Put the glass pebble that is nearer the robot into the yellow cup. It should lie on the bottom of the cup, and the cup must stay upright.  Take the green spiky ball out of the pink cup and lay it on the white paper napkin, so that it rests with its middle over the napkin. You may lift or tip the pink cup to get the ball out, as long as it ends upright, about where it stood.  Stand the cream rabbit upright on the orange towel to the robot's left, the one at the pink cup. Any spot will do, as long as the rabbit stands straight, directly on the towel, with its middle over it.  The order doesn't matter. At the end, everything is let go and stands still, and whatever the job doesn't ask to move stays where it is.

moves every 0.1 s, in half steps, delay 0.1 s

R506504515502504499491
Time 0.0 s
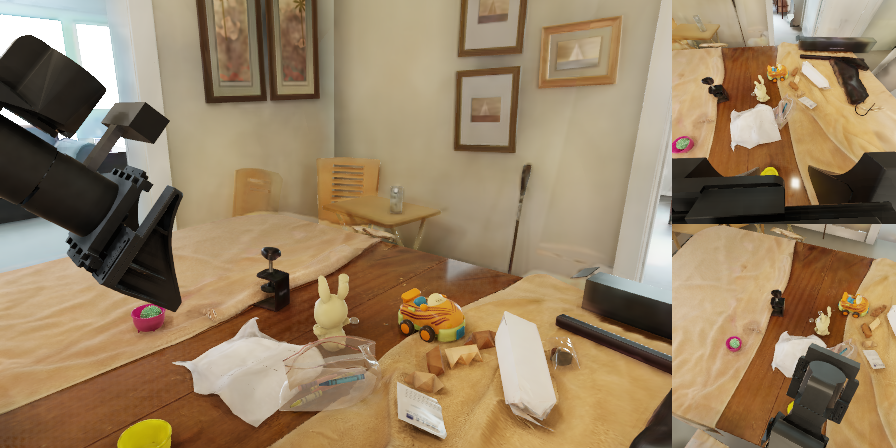C516 R456545356559565548565498424074

R511510529500506497491
R523526562502514496500
R535546585500522497500
R544564601502532499500
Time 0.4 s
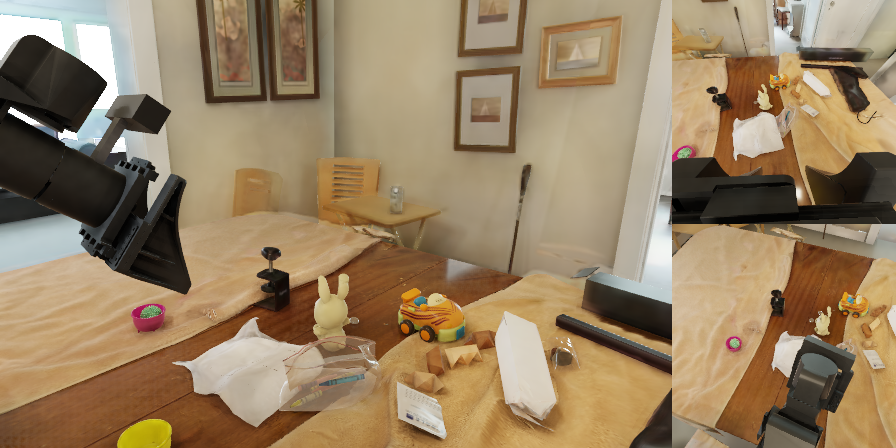C516 R458544364563559550564498423066

R546568604500538497500
R552562605502542496500
R554558606503542493500
R556556605504542492500
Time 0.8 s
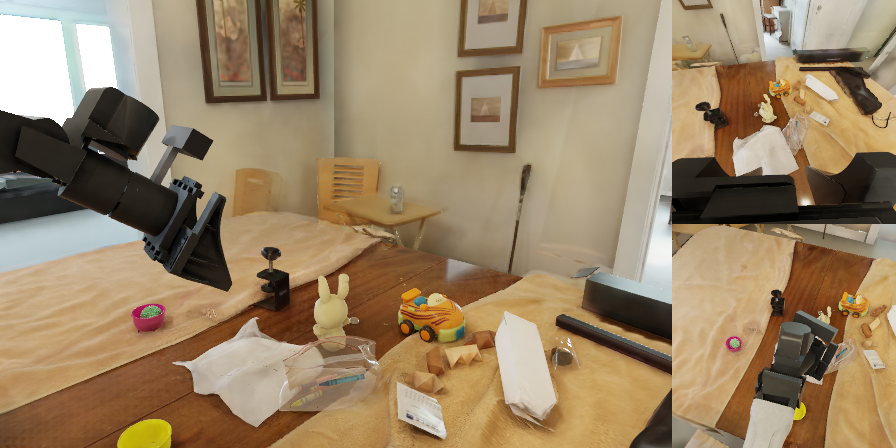C516 R466553387572555542552498414066

R553558604504542492500
R552560603503542491500
R550558604505540489500
R543554587503536491500
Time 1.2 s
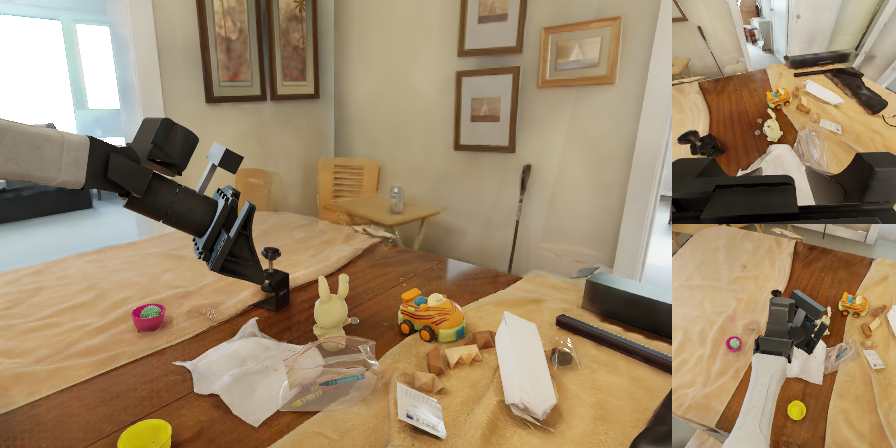C516 R474560406581550531536499407066

R536550570504530492500
R528542547501524494500
R520542532498520497500
R513540522496516498500
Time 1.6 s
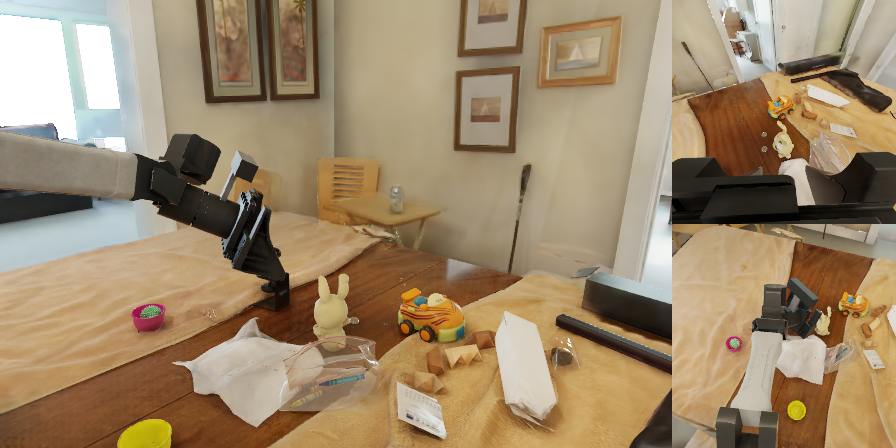C516 R479562417586545524526502404066

R508542519494512499500
R501544509494508502500
R500542503492506503500
R497542500491504504500
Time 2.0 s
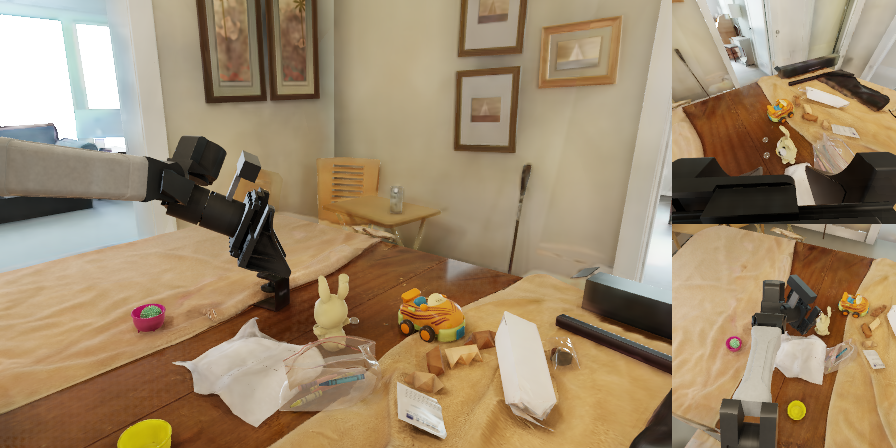C516 R481562419588543521522503402066

R498542501491502504500
R498544501491502504500
R497544500491502504500
R497540500492502503500
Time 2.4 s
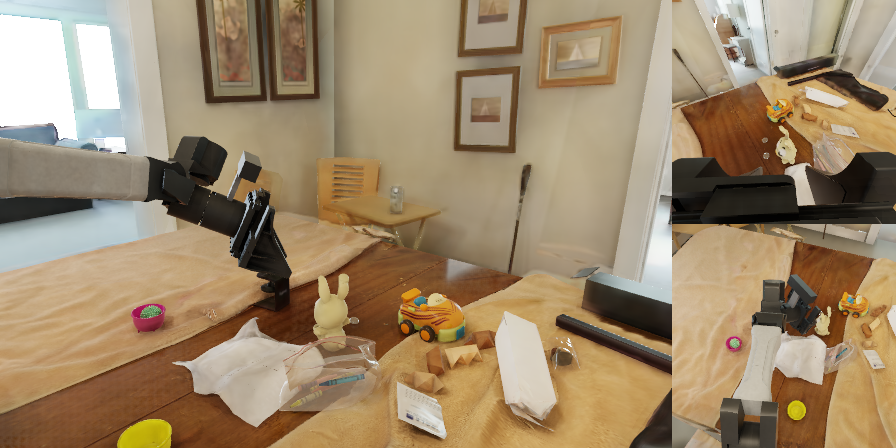C516 R481564419588544519521502402066

R496524501
R497510500
R498504497
R500504497
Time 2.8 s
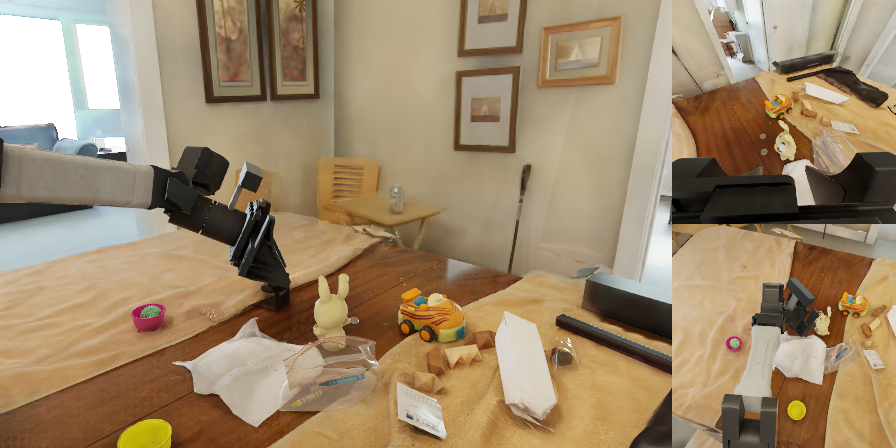C516 R481567420588545518520500402066

R500504497
R499506498
R500504497
R500504497
R499506498
R499506498
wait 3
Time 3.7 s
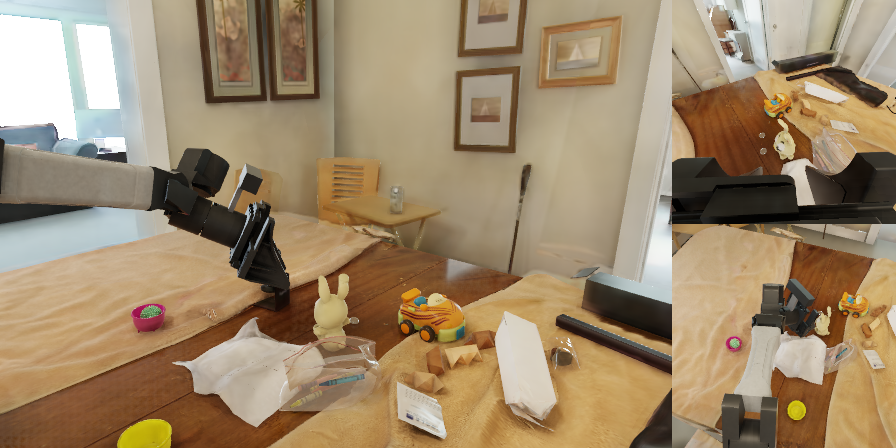C516 R481568419588545518520500402066

hold
R516504501
R528508502
R553520507497500502500
R576528511
R571516507
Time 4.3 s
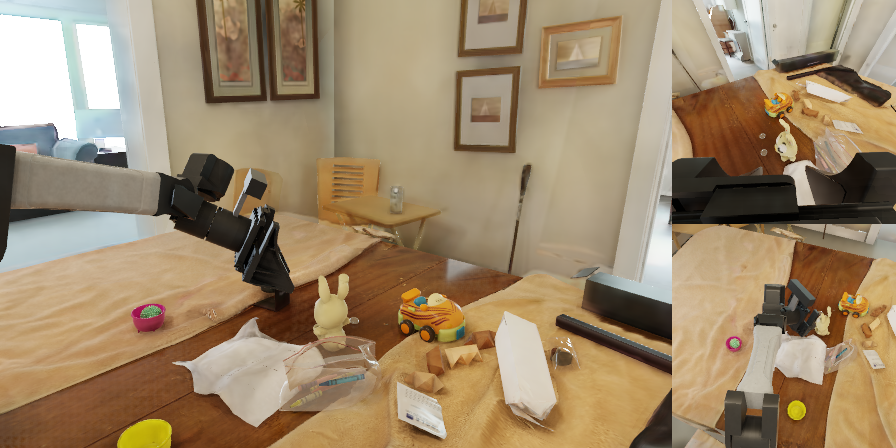C516 R485572421587545517519499402066

R564514504
R551508511
R537502515501492502500
R534508513501494502500
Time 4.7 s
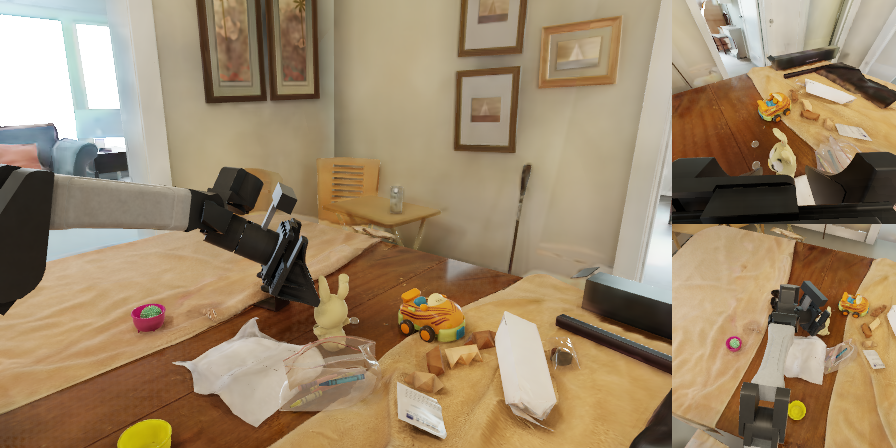C516 R494577421587547516518498402066

R531508510
R529510507
R526510506
R525504507
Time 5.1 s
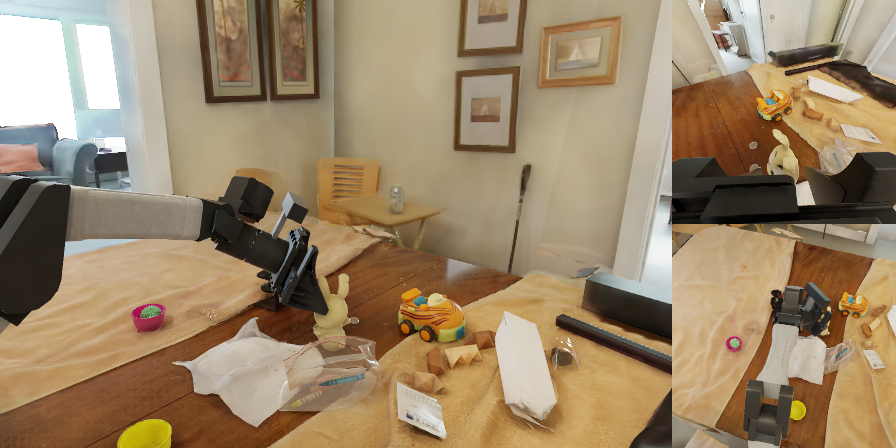C516 R496581421586548516519498402066

R523500508
R520496508
R520496508
R522498507
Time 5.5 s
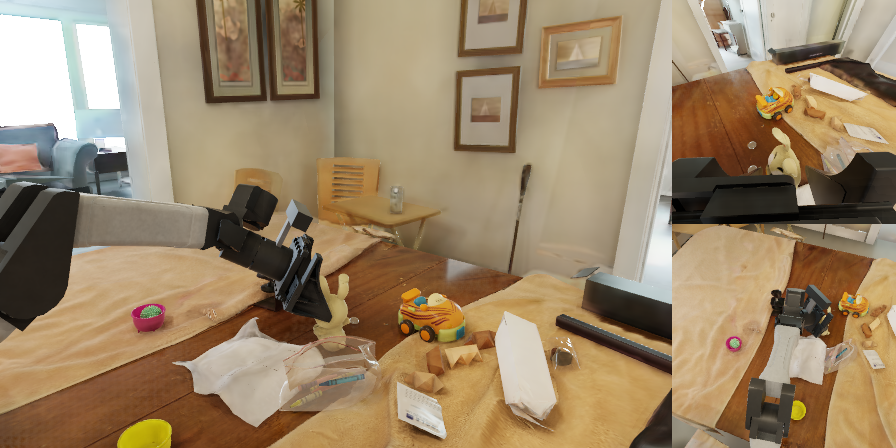C516 R497584422586548516519498402066

R519498506
R518494505
R516488506
R516482506
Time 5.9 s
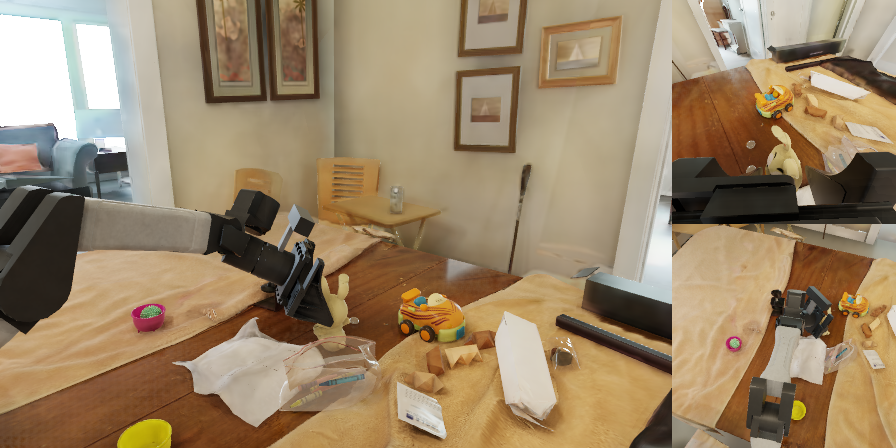C516 R498586422586548516519498402066

R516482506
R512486504
R508492501
hold
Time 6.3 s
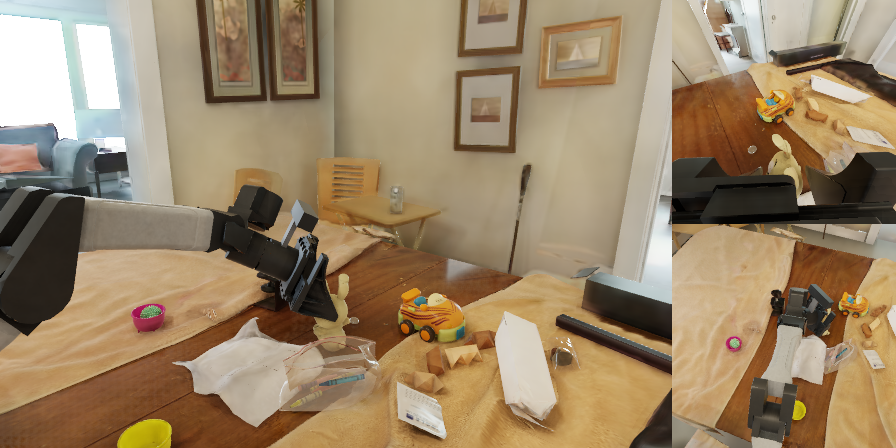C516 R500583423587547517520499402066

hold
hold
hold
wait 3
R497500500500500500462
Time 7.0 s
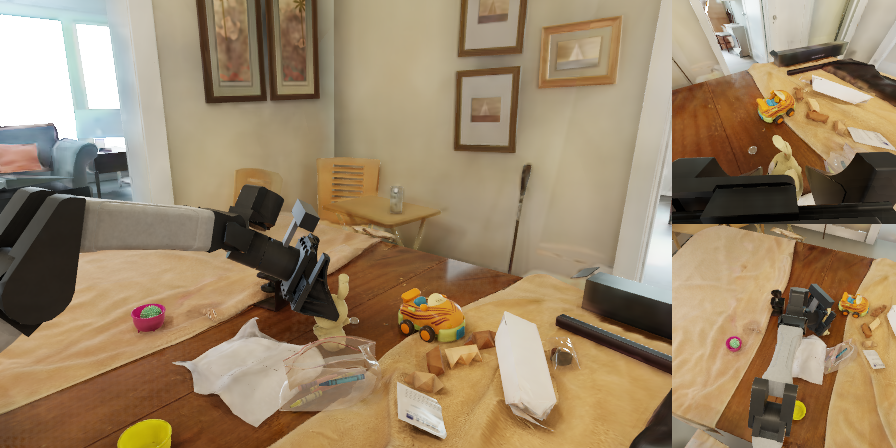C516 R500583423587547518521499402066

R497500500500500500462
R497500500500500500477
R499500498500500500488
R499500498500500500489
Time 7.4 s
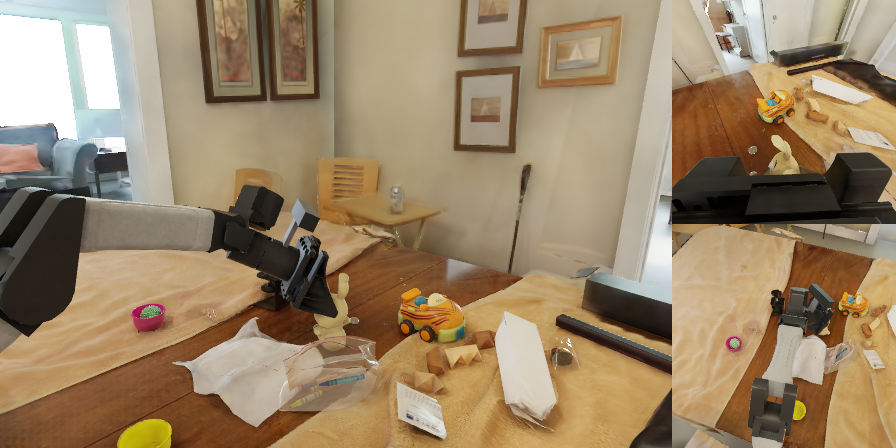C516 R500583423586547518521499402040

R499500498500500500489
R499484498502500499490
R500468500505500497490
R500442500508500494490
R499418498511500492490
R499406498513500491490
R499394498515500490490
R499392498516500489490
R498398497515500490490
R498414497511500492490
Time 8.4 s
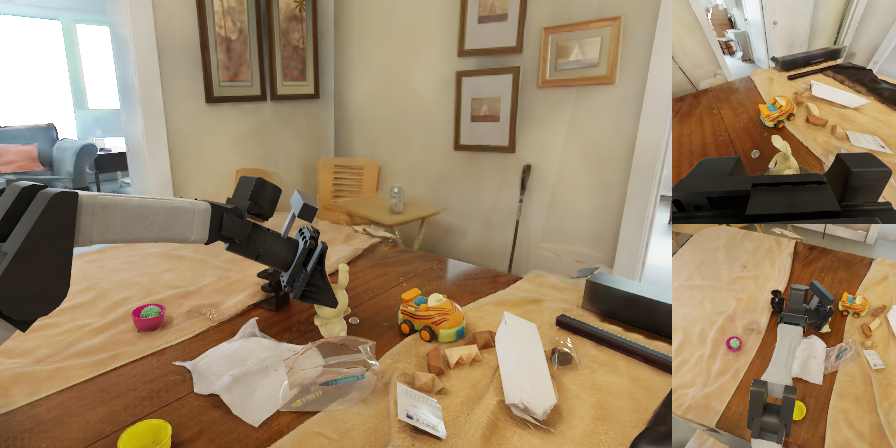C516 R500577423588544520521502402040

R497430495510500493490
R498440497508500494490
R497442495508500494490
R498440497508500494490
R497442495508500494490
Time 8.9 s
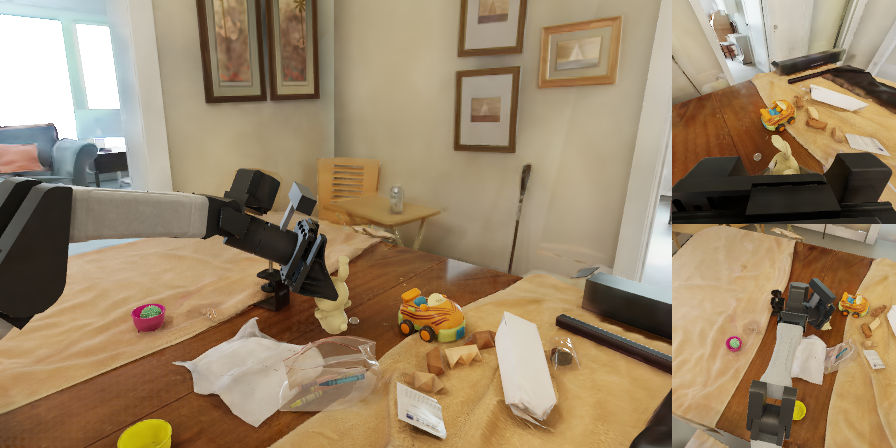C516 R500575423588543520521503402040

R498446497507500495490
R498464497
R499488498
R500506500
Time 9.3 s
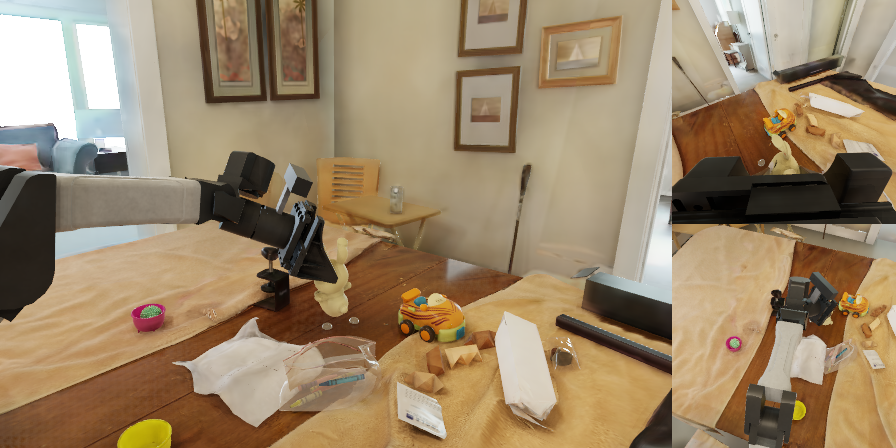C516 R500567423589540522521507402040

R500510500
R500510500
R500508500
R500508500
